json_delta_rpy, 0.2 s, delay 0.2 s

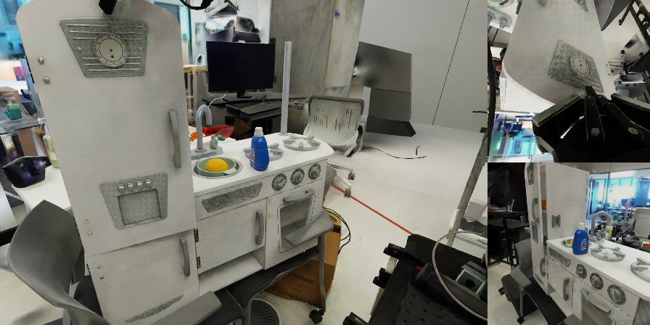R 775 304 668, 66 20 -72, -28 96 1, 0. Camera 273 515 606, 63 -67 -40, -73 -69 0

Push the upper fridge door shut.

{"arm": {"position": {"x": 4.6, "y": -3.5, "z": -0.4}, "rotation": {"roll": 0.1, "pitch": -0.1, "yaw": -0.5}}}
